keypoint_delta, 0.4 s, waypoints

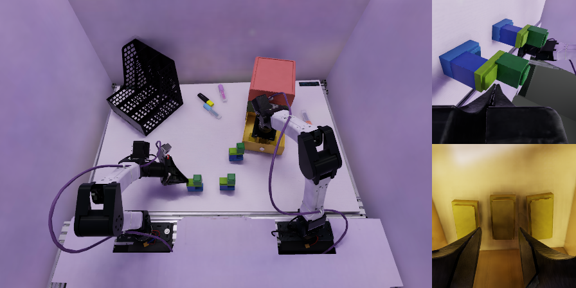R 186 911 581, 10 91 40, 97 1 -26, 45. L -141 866 366, 87 46 16, 45 -89 10, 0. Camera 952, -2 86 52, 100 2 0

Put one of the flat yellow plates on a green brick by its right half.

R503509495495503494504501494 L500500500
